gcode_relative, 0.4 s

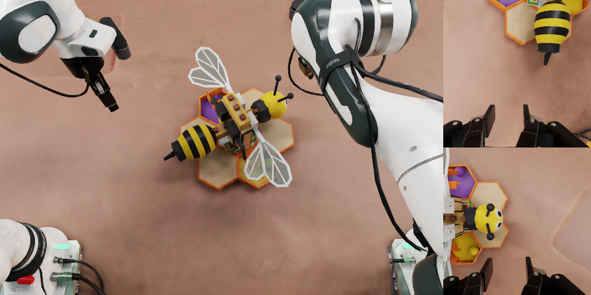R 388 -201 308, 5 2 -100, 50 -86 1, 46. L 327 300 271, -22 -14 -96, -83 -50 27, 40. Camera -89 19 1042, 36 1 -93, 0 -100 -2

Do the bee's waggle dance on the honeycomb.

T1 G91 G1 X1.3 Y-4.7 Z1.6 A-0.1 B0.0 C0.1 S46.0
T2 G91 G1 X0.0 Y0.0 Z0.0 A0.0 B0.0 C0.0 S40.2
